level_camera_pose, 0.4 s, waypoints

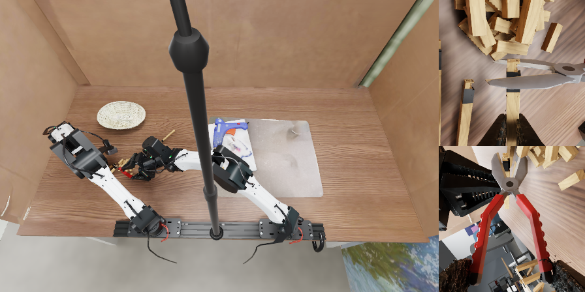R -379 899 384, -89 41 -18, 45 85 -27, 57. L -492 945 403, 40 87 -28, 73 -48 -49, 7. Camera 991, -1 87 49, 100 1 0
R405725346411541482545585473057 L377736351540587472573452451007

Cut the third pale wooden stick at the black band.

R412716340411542481545585473055 L376735353533591476575459447000
